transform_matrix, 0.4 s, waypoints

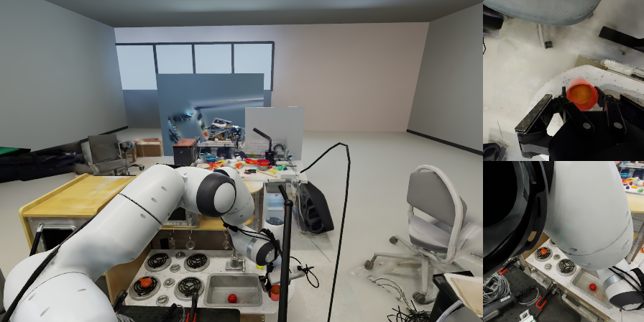R 509 -412 62, 2 -6 -100, -36 93 -6, 56. Camera -281 -329 884, 95 7 -30, 8 -100 0
matrix: -0.934 -0.357 0.020 0.509 -0.357 0.932 -0.055 -0.412 0.001 -0.059 -0.998 0.062; gripper: 0.056

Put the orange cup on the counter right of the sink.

matrix: -0.941 -0.339 0.022 0.523 -0.340 0.938 -0.066 -0.416 0.002 -0.070 -0.998 0.032; gripper: 0.015
